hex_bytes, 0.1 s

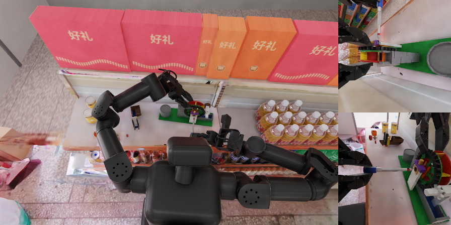R 140 982 449, -64 68 36, 70 71 -11, 18. L 132 933 638, 68 73 -10, 15 0 99, 42. Camera 1088, 1 85 53, 100 -1 0

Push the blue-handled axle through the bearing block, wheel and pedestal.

8157FE809800800800F53800800800800800800B3C
